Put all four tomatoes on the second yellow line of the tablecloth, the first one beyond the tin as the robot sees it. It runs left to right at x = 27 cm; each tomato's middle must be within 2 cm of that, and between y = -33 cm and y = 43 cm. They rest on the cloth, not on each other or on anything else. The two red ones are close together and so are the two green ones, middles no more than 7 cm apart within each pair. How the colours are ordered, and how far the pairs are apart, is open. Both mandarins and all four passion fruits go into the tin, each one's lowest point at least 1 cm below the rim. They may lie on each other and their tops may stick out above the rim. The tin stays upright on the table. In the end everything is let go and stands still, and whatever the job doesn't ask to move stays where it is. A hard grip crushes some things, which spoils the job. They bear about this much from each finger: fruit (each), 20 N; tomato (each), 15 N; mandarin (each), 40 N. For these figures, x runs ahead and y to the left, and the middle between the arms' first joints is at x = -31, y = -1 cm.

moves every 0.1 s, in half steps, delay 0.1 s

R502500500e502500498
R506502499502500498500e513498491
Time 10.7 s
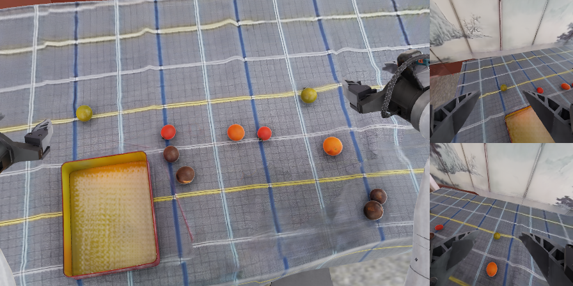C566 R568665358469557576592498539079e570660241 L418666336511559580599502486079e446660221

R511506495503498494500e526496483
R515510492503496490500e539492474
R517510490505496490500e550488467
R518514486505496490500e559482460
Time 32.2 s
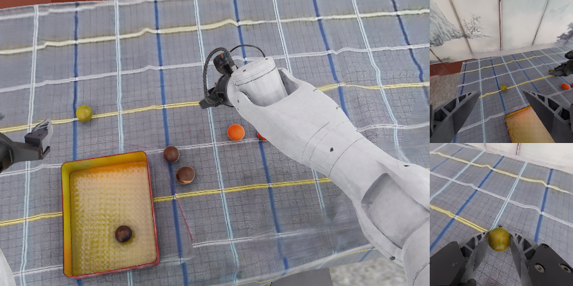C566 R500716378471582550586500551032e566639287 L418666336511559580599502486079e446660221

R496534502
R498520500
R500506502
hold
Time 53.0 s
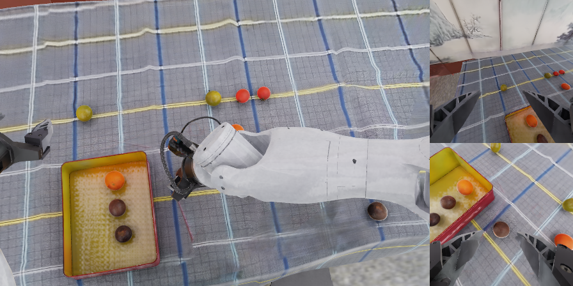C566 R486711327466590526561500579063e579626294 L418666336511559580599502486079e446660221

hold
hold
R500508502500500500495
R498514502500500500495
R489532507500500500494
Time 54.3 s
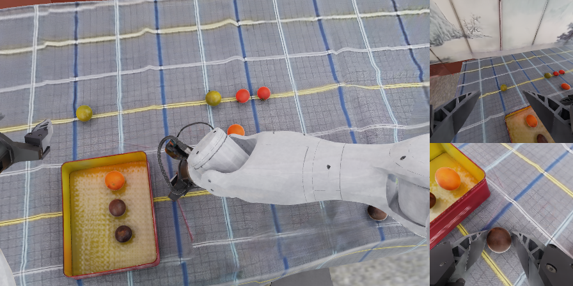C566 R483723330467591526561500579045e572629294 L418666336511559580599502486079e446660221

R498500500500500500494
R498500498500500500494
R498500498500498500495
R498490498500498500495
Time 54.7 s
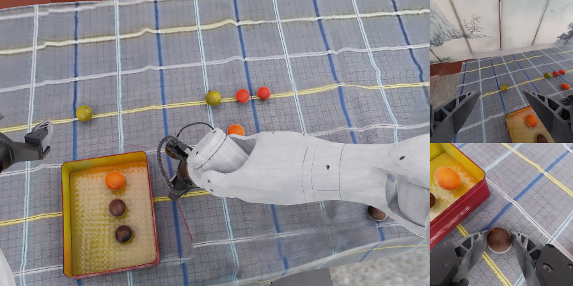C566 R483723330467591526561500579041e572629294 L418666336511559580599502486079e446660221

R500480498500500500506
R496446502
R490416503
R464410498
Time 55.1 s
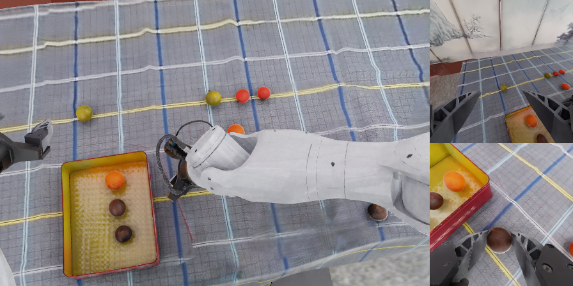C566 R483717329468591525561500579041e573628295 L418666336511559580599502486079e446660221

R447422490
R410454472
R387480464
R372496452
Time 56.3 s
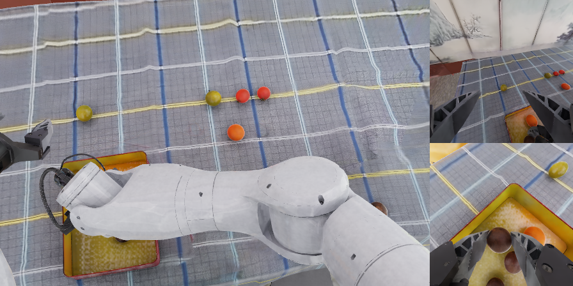C566 R435717312466591526561500580041e530633287 L418666336511559580599502486079e446660221

R500522500
R500510500
hold
hold
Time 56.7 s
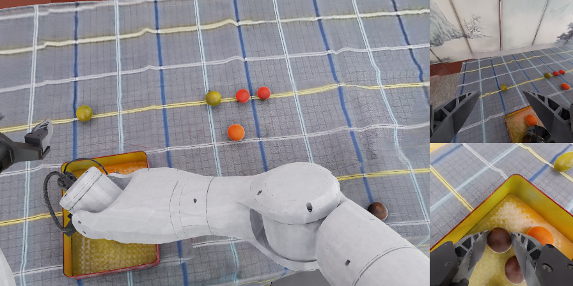C566 R435721312467591526561500579041e528633285 L418666336511559580599502486079e446660221

hold
hold
R502480500500500500518
R502458500500500500518
R514424502500500502512
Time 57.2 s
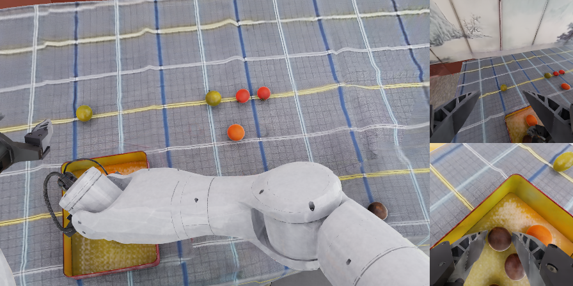C566 R435720312467591526561499579052e530633286 L418666336511559580599502486079e446660221

R528402503
R566428503
R597462500
R629490500
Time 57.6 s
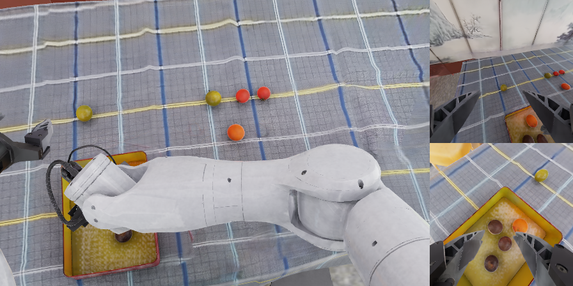C566 R445706312467591526561500579058e543632291 L418666336511559580599502486079e446660221

R637496495
R643498495
R644500493
R644500493
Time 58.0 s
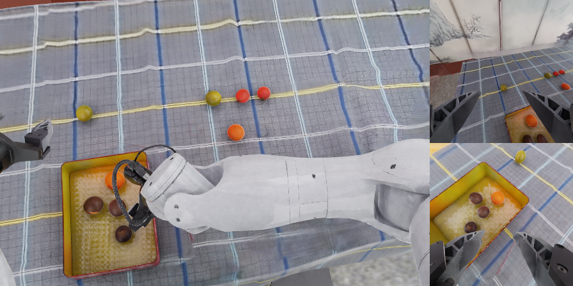C566 R472705311466591526561500579058e570631292 L418666336511559580599502486079e446660221

R646500494
R646500494
R646498494
R645496496
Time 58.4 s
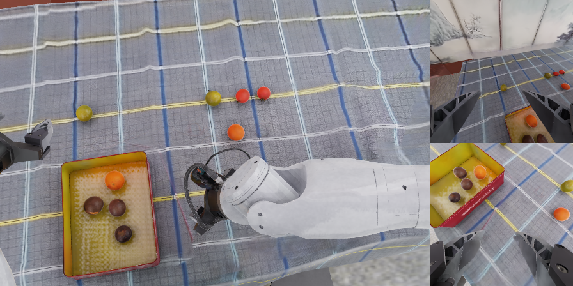C566 R500705310466591525560500580058e596623285 L418666336511559580599502486079e446660221

R645498496
R647498498e594434414
R647498498e583432406
R647498496
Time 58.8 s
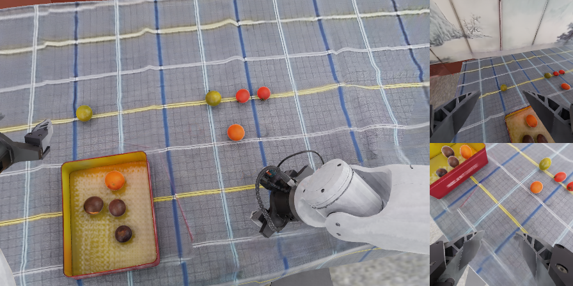C566 R528705309466590525560500580058e616610271 L418666336511559580599502486079e446660221

R648500494
R650500494
R651500498
R651500498
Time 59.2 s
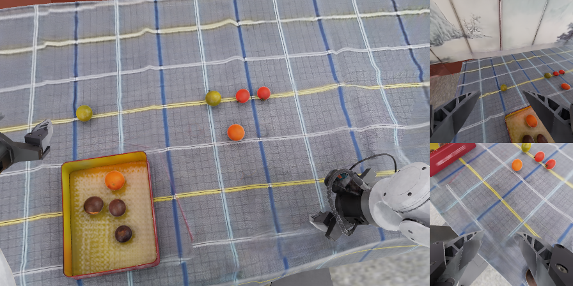C566 R556705308465590525560501580058e626597255 L418666336511559580599502486079e446660221

R651502498
R633518496
R613532498
R567536495
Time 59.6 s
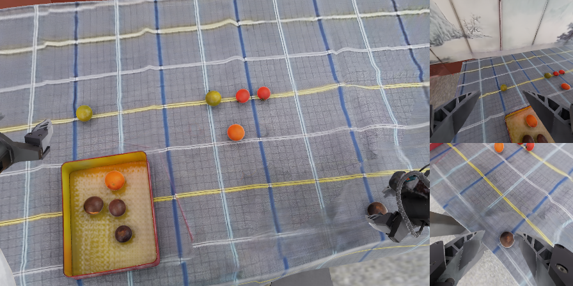C566 R582706308465590526560500580058e628589245 L418666336511559580599502486079e446660221

R534536498
R506520499
R502508498
hold
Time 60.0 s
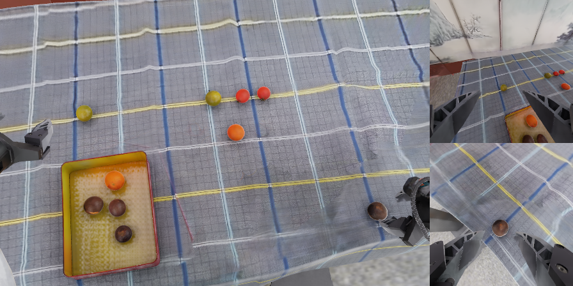C566 R589712307466591526561500579058e628590247 L418666336511559580599502486079e446660221

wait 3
R498506502500500500495
R496512504500500500495
R489530509500500500495
R485546512500500500495
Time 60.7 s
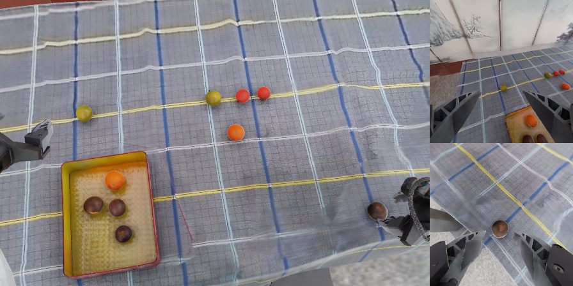C566 R588714308467591526561500579054e628591248 L418666336511559580599502486079e446660221

R483544510500500500495
R487536507498500500495
R491524505498500500495
R496514504500500500495
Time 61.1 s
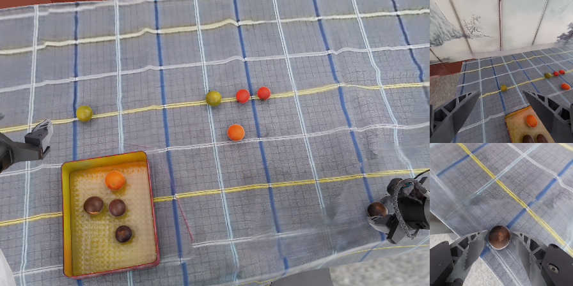C566 R585721310467591526561500579048e626597253 L418666336511559580599502486079e446660221

R498506502500500500495
R500502500500500500495
R500500500500500500495
R502500500500500500495
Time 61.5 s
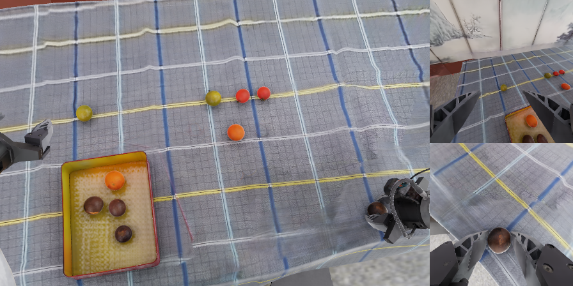C566 R585723310466591526561500580041e626598254 L418666336511559580599502486079e446660221

R502500500500500500495
R502500500500500500495
R498480500500500500495
R494460499500500500506
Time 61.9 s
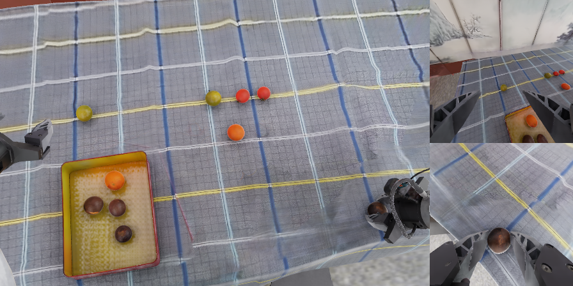C566 R585722310467591525561500580040e626597254 L418666336511559580599502486079e446660221

R454428501
R420410499
R378422497
R362446495
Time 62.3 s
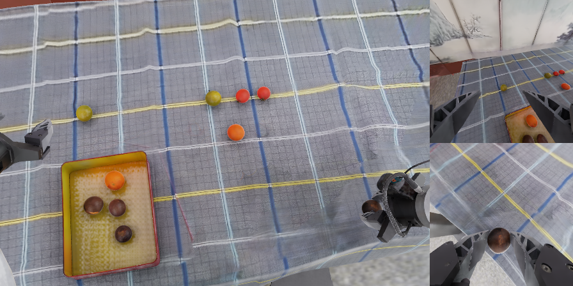C566 R576710308468591525561500579040e627593251 L418666336511559580599502486079e446660221

R346472487
R344484487
R343492485
R343494483
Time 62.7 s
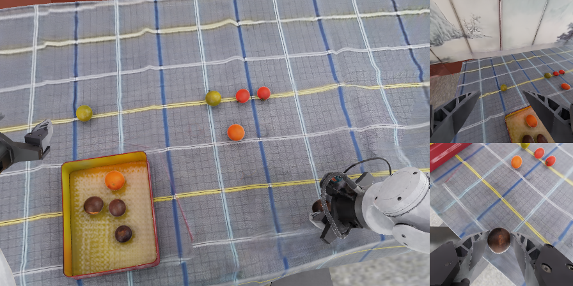C566 R548705307468591526562499578040e624601259 L418666336511559580599502486079e446660221

R343494479e441602560
R345494479e426610552
R342496477
R347498479
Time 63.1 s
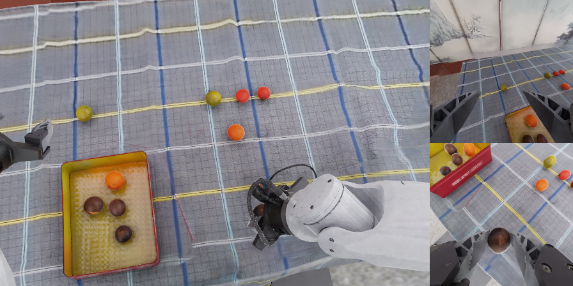C566 R519705303468591526561499579040e611619271 L418666336511559580599502486079e446660221

R347496483
R347496483
R347496483
R349496482
